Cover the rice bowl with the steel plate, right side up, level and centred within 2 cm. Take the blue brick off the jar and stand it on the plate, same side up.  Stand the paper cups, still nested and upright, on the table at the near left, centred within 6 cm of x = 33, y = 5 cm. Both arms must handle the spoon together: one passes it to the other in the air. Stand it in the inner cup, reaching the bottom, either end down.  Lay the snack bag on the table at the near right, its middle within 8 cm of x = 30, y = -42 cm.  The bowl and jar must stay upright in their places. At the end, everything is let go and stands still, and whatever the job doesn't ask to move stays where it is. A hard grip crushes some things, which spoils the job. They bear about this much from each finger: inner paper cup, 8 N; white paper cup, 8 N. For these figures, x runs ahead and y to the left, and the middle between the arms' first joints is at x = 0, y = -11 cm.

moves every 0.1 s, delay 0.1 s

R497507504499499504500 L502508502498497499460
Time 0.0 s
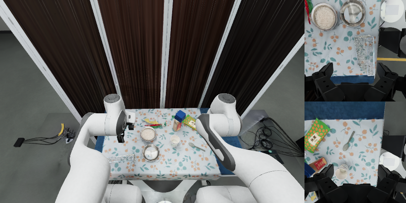C549 R579698358501600505502505400085e579617237 L455699358499600500500500400085e454617239

R495515507499499507500 L505516504496494498460
R489530515498498514500 L509532509493488495460
R483544521497496520500 L514547514490483493460
R479557526495495524500 L517560518486480492467
R478564529494495526500 L518568520484478491475
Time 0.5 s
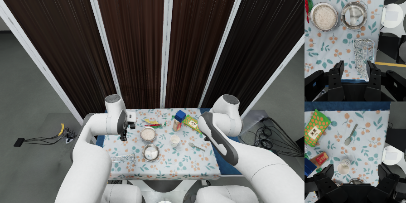C549 R576705363484599505503505400085e582614245 L458707360504600495512494401033e454614248

R478566531493495527500 L518571521483477491487
R479566533493494526500 L518569523483476491500
R480564534494494526500 L517566524483475491500
R481561537495495525500 L517564525483475491500
R482560538495495524500 L517564525483476491500
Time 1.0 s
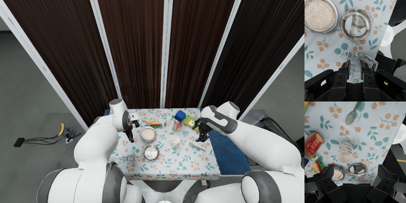C549 R568725371452588498507502400085e586610270 L464729365518597481535476409020e454609273

R482560537494494524500 L516564525484476491500
R481555531494493525500 L516563524484476492500
R480552527495493526500 L515562522484475492500
R481544519496494525500 L514556517484475492500
R482536513496495525500 L513551512484476492500
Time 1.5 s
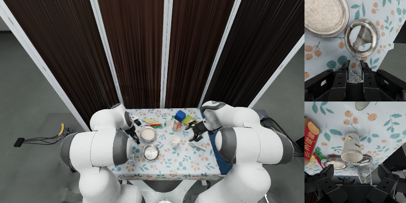C549 R560743380427568490513499401085e581615305 L471751371536589471555455429020e454613302

R485526508497496521500 L512543507485477492500
R487518507498497518500 L511537503486478492500
R490510507500499512500 L509528501488481493500
R493504507501500508500 L508521501489484494500
R494500506501500505500 L506512502492489496500
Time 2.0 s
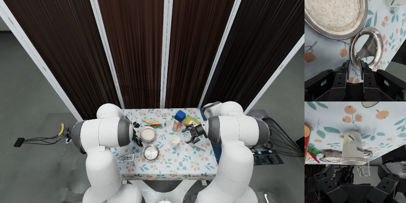C549 R557752381415550483518498402085e580625323 L475765371551580468565440453020e453620319

R495498505501500504500 L505505503495493497500
R496498504501500504500 L505501503497495498500
R496499503501501504500 L505500503497496498500
R497501503501501503500 L505500502497497498500
R499503502 L504500501497497498500
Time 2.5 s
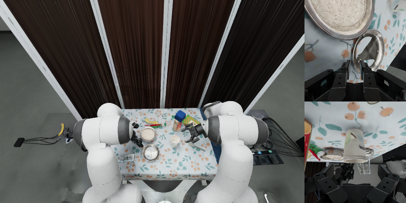C549 R555751382414548484518499402085e581626324 L476767372554578468567437460020e452622322

R500503501 L503501501498498498500
R500502500 L502502501
R499501501 L501503501
R499500501 L500502500
hold
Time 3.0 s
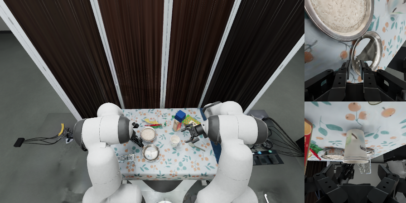C549 R555752382413547484518500402085e581627325 L477767372556576468567436462020e452623322

hold
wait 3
L501501499
L503504498
L503505497
L504507496
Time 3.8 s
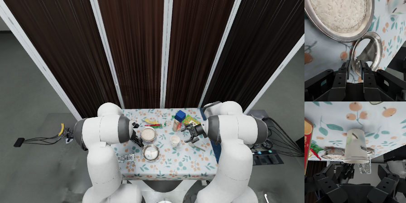C549 R555752382413547484518500402085e581627325 L477768372556576468566435463020e452623323

L503510495
L502510496
L502511496
L502512496
L502512496
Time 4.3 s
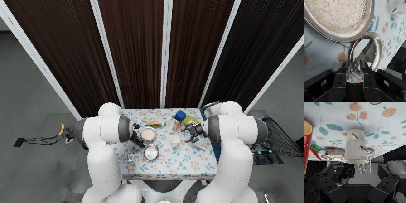C549 R555752382413547484518500402085e581627325 L479769371557575467566434464020e452624324

L502512496502501502500
L502512495503501502500
L502511496503501502500
L501512495503502502500
L500513495503502501500
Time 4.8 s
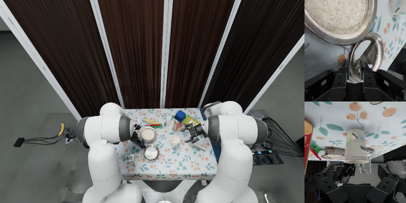C549 R555752382413547484518500402085e581627325 L481772371557575467566434465020e452625326

L499514495503502501500
L499515496502501502500
L498515496502501502500
L498514497502502502500
L499516498502502501500
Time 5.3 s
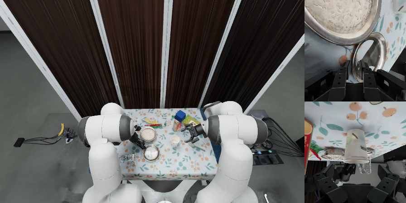C549 R555752382413547484518500402085e581627325 L481774370557575467566434465020e452626327

L499518497502502501500
L500500500500500500500
L500500500
hold
hold
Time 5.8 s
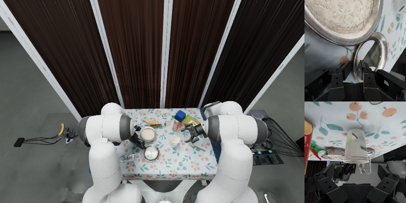C549 R555752382413547484518500402085e581627325 L481775370558575467566434465020e452627328

hold
L499499500
L499499500500500501480
L499499500500500501480
L499499500500500501481
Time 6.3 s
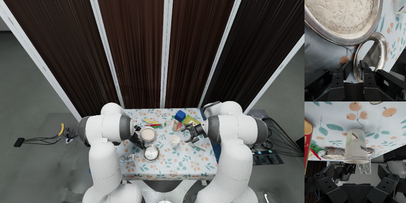C549 R555752382413547484518500402085e581627325 L481775370558575467566434465007e452627328

L499499499500500501493
hold
hold
hold
hold
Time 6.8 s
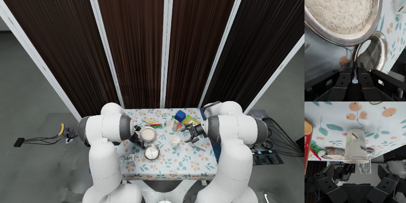C549 R555752382413547484518500402085e581627325 L481775370558575467566434465005e452627328

hold
hold
hold
L499495499
L499489499
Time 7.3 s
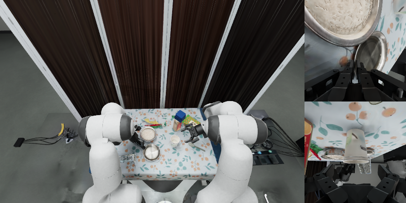C549 R555752382413547484518500402085e581627325 L481775370557575467566434465005e453626327

L499474498
L500461497
L500450495
L500445494
L500458493
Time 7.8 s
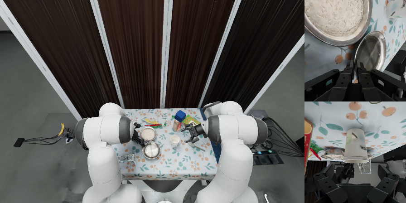C549 R555752382413547484518500402085e581627325 L481766372558575468567434466005e453623322

L500474491
L500489490
L500498490499503500496
L499500492499503499496
L499500494499503499496
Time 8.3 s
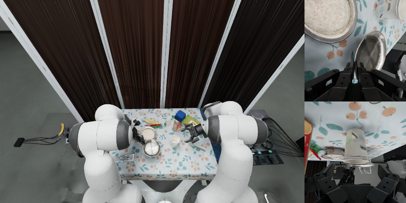C549 R555752382413547484518500402085e581627325 L481757371558576469567435465005e453618314

L499499496
L499499498
hold
hold
hold
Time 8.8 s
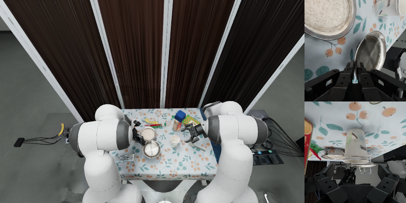C549 R555752382413547484518500402085e581627325 L481757370557575467567434465005e453618314

hold
hold
hold
hold
hold
hold
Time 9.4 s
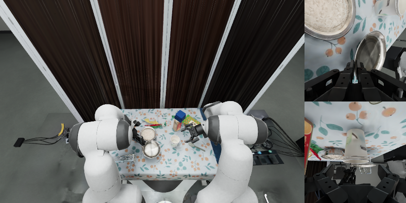C549 R555752382413547484518500402085e581627325 L481757370557575467566434464004e453618314

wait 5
R496507499 L500501508
R492514498 L498501517
R484525497 L495501531
R476533497 L493503542500500501496
R478532498 L493506538
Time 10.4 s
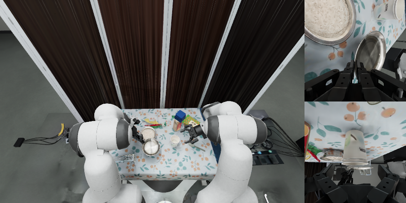C549 R553754381414548485517499401085e580627325 L480756375558575469565434462004e453619316

R477532498 L493509540498500502496
R478529499 L493510542497500502496
R477527500503499502500 L492509547497499502496
R483520501503499502500 L494508536497499502496
R485517501503499502500 L493510535497499502496
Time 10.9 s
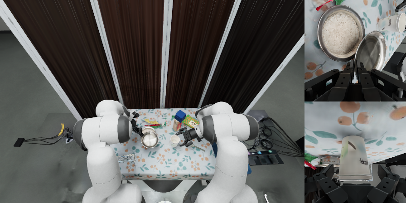C549 R545763379414548483517497402085e577631329 L478756390557576469565435461004e451624324

R488514502503500502500 L494511531497499502496
R489512503503500502500 L494511531497499502496
R490511502503500502500 L495510527498499502496
R493510502503500502500 L496511524498499502496
R495509502503499502500 L497512519497498502496
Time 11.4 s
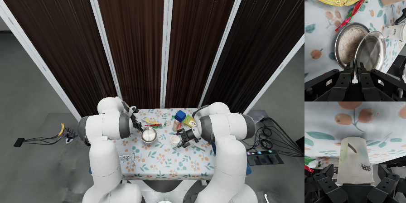C549 R541765379414548483517497402085e575632331 L476757400557576469565436460004e451629331

R497508502503499502500 L497512516497498502496
R497508503503500502500 L498511513497499502496
R497508503503500502500 L498510512498499502496
R497508503503500502500 L498511509498499502496
R498507502502499502500 L499512507498498502496
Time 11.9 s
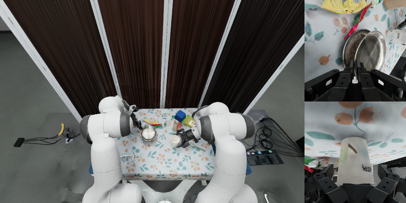C549 R540766379414548484517498402085e575632331 L475760405556576469565436460004e450633334

R499505502 L499512505498498502496
R500503504 L499510504498498502496
R500500505 L499508504498498502496
R501498506 L500506504
R501498504 L500505504
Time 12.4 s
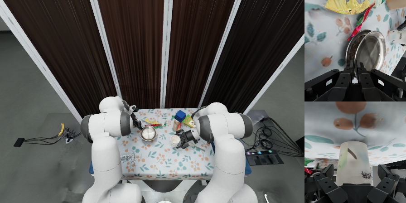C549 R540768379414548484518500402085e575634332 L475762406556576468565435461004e450635336

R501498502 L500505504
L500505504
R499499498 L500505503
R499499497 L500504502
R499499498 L500503501
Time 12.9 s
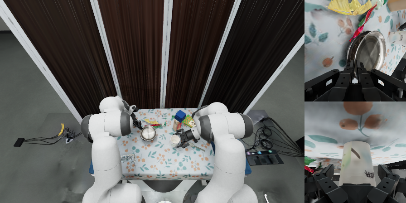C549 R540768380413548484518500402085e575634333 L475762406556576468566435463004e450635336

hold
hold
hold
hold
hold
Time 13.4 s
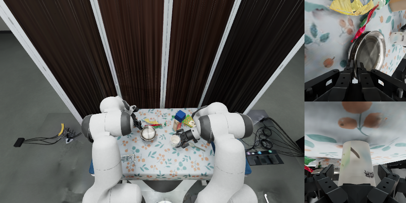C549 R540768380413547484518500402085e575634333 L475763407556576468567436463004e450636337

hold
hold
hold
R501500499500500500483 L500499500500500500514
R501500499500500500483 L500499500500500500511
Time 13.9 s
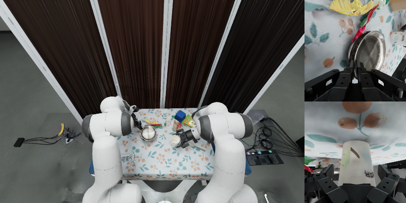C549 R540768380413547484518500402084e575634333 L475763407556577468567436463004e450636337

R501500499500500500485 L500499500500500500511
hold
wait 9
L497495501
L494491503
R500497499 L492482507501501501500
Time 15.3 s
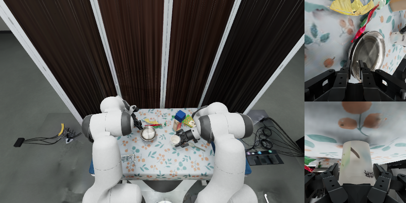C549 R540768380413547484518500402067e576634333 L474763407555577468567436463015e450636337

R500494499 L490475509502501502500
R500486499 L500468513504503505540
R500478499 L510465515506504508540
R501472499 L525466515508505511540
R501467499 L535470515509506513540
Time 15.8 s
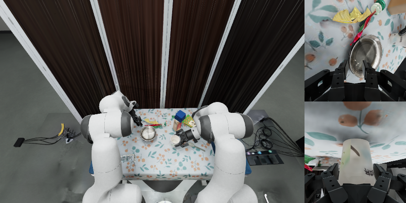C549 R540766380413546484518500402067e576633332 L473754412549582470570442458036e452632334

R501467498 L537476514510506513540
R501470497 L537480513510506513530
R501474496 L534482513511506513516
R500478495 L531483512510505513500
R500484495 L531482512510505513500
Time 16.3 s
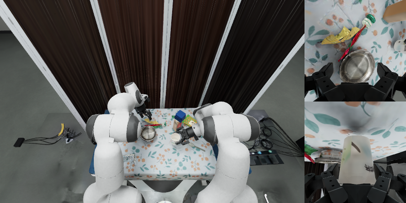C549 R540758380413546484519501402067e576629327 L488744419531592478575462445085e461627328

R500488495 L532481513511505514500
R500491496 L531481515510505513500
R501493496 L530482515510505512500
R501493497 L525485514508504510500
R501493497 L519488512507503508500
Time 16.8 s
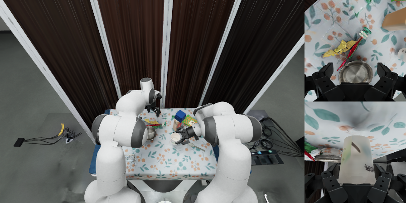C549 R540756380413546484518501402067e577627326 L502736423513599490575483436085e467625324

R500493498 L513492511505503507500
R500494498 L509494509504502506500
R499496499 L504498507503501504500
L504500506502501503500
L503501505502501503500
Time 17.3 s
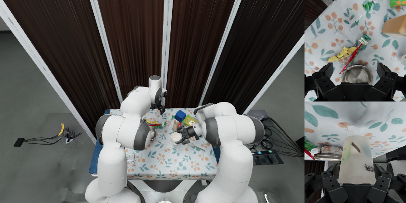C549 R540754379413546484518500402067e577626324 L508731426505600496574493433085e471625322

R500503500 L504500506502501503500
R500504500 L506500506502501503500
R500504501 L507500506503501504500
R500503501 L507501506502501504500
R500503501 L505502505502501502500
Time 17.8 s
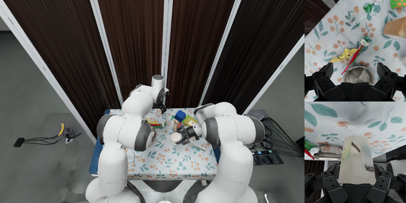C549 R540754379413547484518500402067e577625323 L510729427501600499573498432085e472625322

R501503501 L502504505
R501502501 L499505504
R500502501 L497506504
R500502501 L498506504
R500502501 L499506503
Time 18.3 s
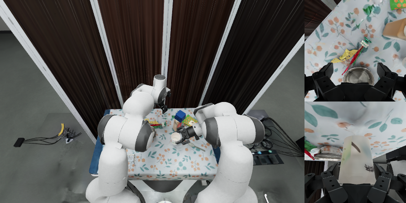C549 R540754379413547484518500402067e577625323 L511728428500600500573500432085e473625322

R500502501 L499506503
L500506502
L500505502
L501503501
hold
